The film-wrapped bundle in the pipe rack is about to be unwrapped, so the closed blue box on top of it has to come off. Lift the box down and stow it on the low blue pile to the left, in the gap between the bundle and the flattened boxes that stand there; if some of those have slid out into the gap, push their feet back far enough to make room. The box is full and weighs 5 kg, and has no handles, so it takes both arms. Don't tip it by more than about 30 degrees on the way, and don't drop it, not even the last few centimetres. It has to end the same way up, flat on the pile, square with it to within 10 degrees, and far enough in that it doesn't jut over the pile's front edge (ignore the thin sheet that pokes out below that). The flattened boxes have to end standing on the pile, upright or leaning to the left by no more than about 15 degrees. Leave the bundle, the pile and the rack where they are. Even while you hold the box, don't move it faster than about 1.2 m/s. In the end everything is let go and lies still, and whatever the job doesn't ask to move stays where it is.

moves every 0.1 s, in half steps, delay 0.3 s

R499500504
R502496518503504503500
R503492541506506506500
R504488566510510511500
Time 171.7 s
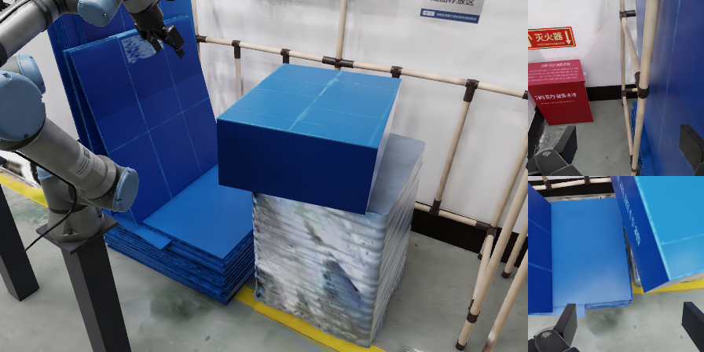C532 R435599568530586541581500441087 L284598674546554570583503444087

R503488587511514515500
R506488609515518520500
R506490628516520524500
R508494649517522526500
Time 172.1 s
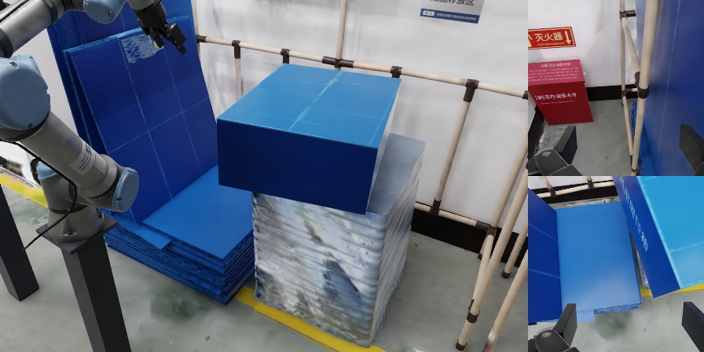C532 R435597576527586543578506438087 L284598674546554570583503444087

R509502665518524530500
R510512682519526534500
R511524696521528538500
R512538706519530540500
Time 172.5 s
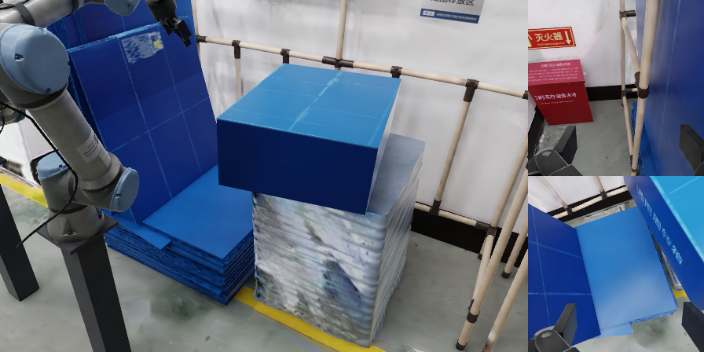C532 R436596600520585548567524430087 L284598674546554570583503444087

R512556713520532542500
R511576717519532546500
R509594718518532549500
R508614714517530551500
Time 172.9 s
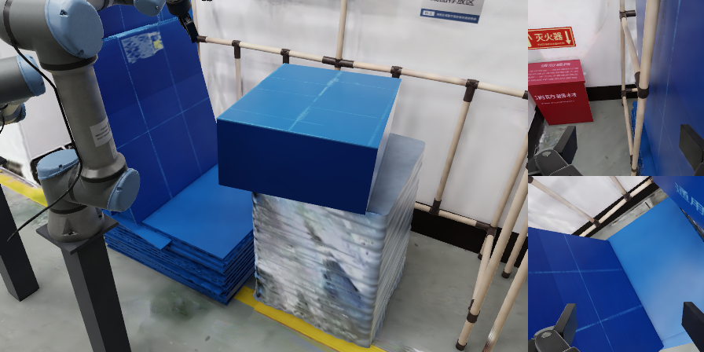C532 R439601636510582556545546424087 L284598674546554570583503444087

R506634706515530552500
R502656695513528553500
R499674679509528554500
R493690662508526556500
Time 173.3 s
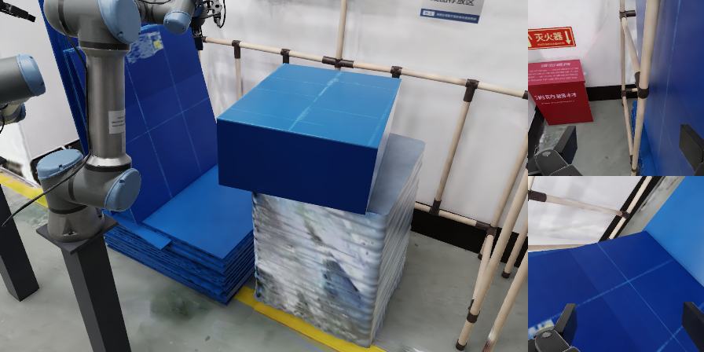C532 R440619675497577564513564424087 L284598674546554570583503444087

R487704641506524557500
R481716617506522557500
R478724593501522556500
R474728569499520555500
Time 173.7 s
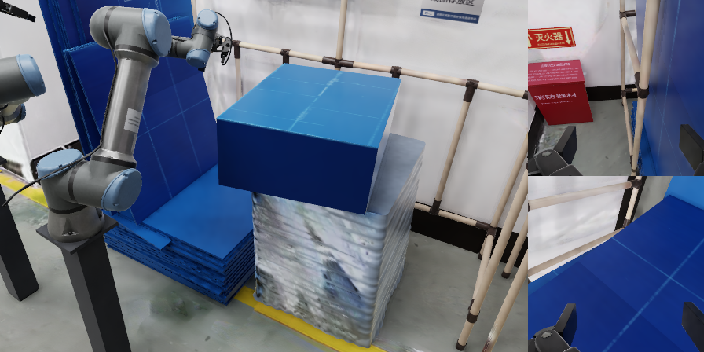C532 R440651708484569570476567429087 L284598674546554570583503444087

R469726546498518553500
R463724522498514551500
R460718500495512550500
R457710483494510546500
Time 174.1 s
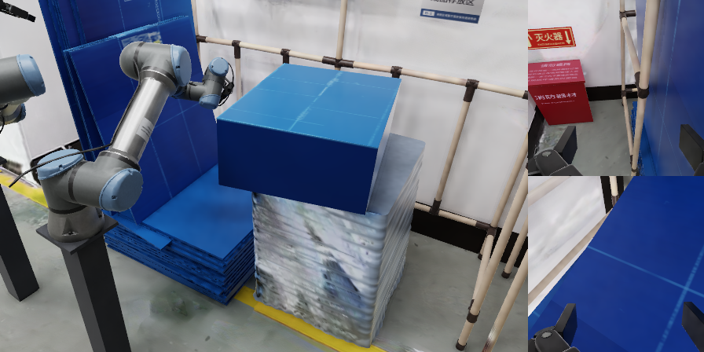C532 R435692724470560574446553435087 L284598674546554570583503444087

R455696466493510542500
R454680456494508540500
R454664448493506536500
R456646443492504534500
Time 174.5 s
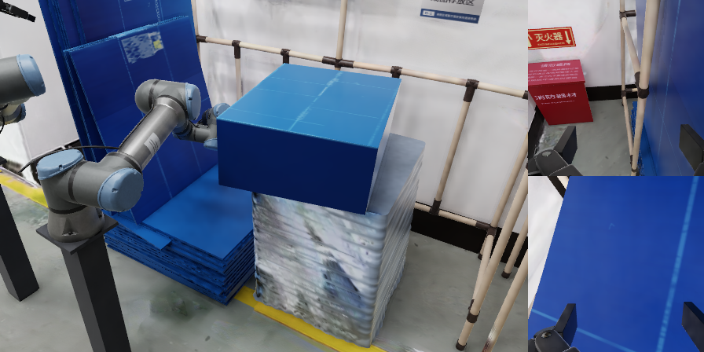C532 R428731724459551576427532439087 L284598674546554570583503444087

R460626441492504528500
R466604446493502523500
R473582454495502518500
R478558465496502514500
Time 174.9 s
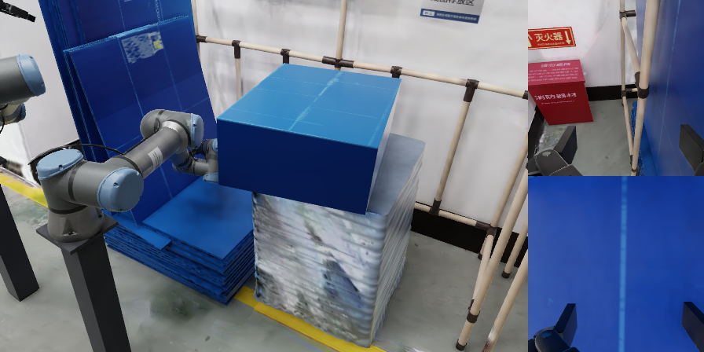C532 R420760715451545575420512441087 L284598674546554570583503444087

R488536476499502509500
R494516489
R497506497
hold
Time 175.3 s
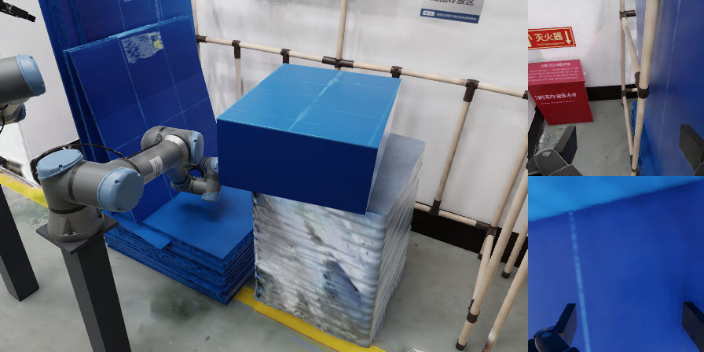C532 R415774707448541575418501442087 L284598674546554570583503444087

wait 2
R498500501
R497500503
R493500504
R491500505
R491502505
R491502505
